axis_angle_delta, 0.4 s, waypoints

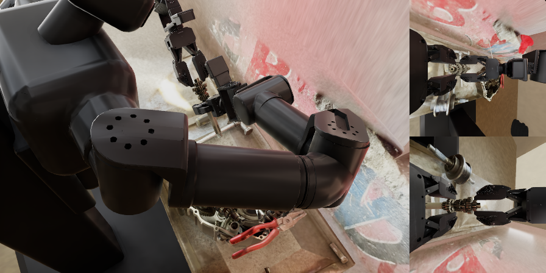R 330 111 133, 0 70 -71, 100 0 0, 40. L 330 163 193, 0 -70 -72, -100 0 0, 31. Camera -20 -440 905, 30 47 -83, 84 -54 0

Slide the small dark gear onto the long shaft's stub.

right position: 0.0 0.0 0.0; rotation: 0.86 0.18 0.49 0.1; gripper: 0.0
left position: 0.0 -0.6 -0.5; rotation: -0.16 0.96 -0.22 0.1; gripper: 0.0
